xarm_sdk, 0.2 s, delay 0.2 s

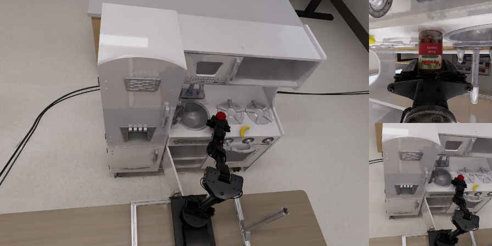R 334 -133 61, 89 -36 -30, 37 93 -1, 42. Camera -197 253 876, 52 -24 -82, -14 -97 20
arm.set_servo_cartesian([333.6, -133.2, 60.7, -178.2, 72.7, 160.0])
arm.set_gripper_position(671)

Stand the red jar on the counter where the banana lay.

arm.set_servo_cartesian([331.2, -133.5, 54.5, -178.4, 71.5, 159.7])
arm.set_gripper_position(850)
